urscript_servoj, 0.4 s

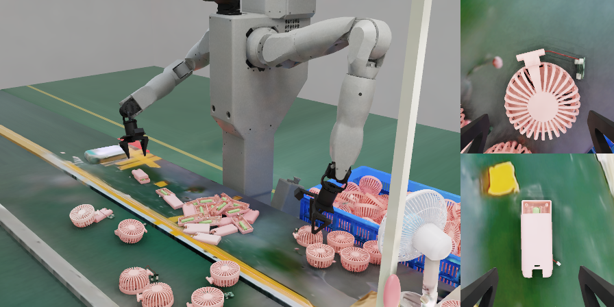R joints 5 -64 21 110 0 -19 62, 401 -295 106, 3 45 -89, 100 -4 1, 73. L joints 11 109 -90 -110 53 -10 6, 118 579 68, 26 -21 -94, -62 -78 0, 89. Torso joints -275. Base. Head 21 62. Camera 1190 1745 895, -50 -79 -34, -85 53 0
servoj([0.0903, -1.1086, 0.3699, 1.9193, 0.0023, -0.3347, 1.0839]) # right
rq_move(48) # right
servoj([0.1847, 1.8978, -1.5641, -1.9215, 0.9331, -0.1777, 0.1001]) # left
rq_move(2) # left
set_torso([-0.275])
set_base([0.000, 0.000, 0.0000])
set_head([0.3607, 1.0842])

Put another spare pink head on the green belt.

servoj([0.1847, 1.8256, -1.5658, -1.8692, 0.9331, -0.1768, 0.0839]) # left
rq_move(0) # left
set_base([0.000, 0.000, 0.0003])
